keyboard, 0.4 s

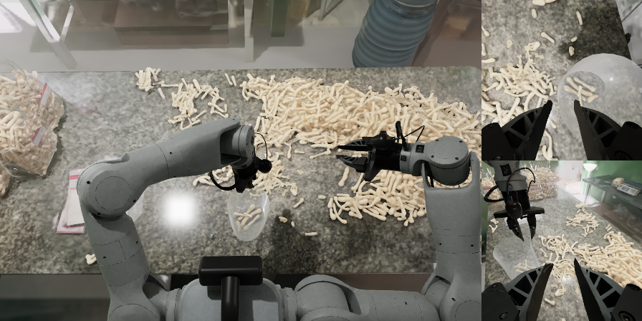R 255 824 422, -75 54 38, 45 0 89, 32. L 16 978 399, 20 98 -5, -25 0 -97, 32. Camera 1195, -2 90 44, 100 2 0

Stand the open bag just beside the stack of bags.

L> d1 f14 w1
